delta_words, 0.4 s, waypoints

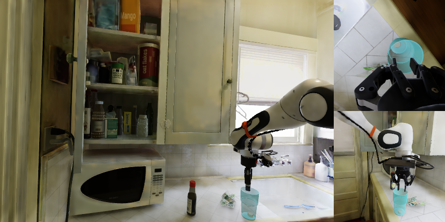R 444 379 844, 3 100 0, -50 1 -87, 37. Camera 529, 0 0 100, 100 -5 0

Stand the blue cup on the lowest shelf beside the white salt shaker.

R left 22 up 27 near 17 tipaway 1 ccw 8 tipright 18 open 50
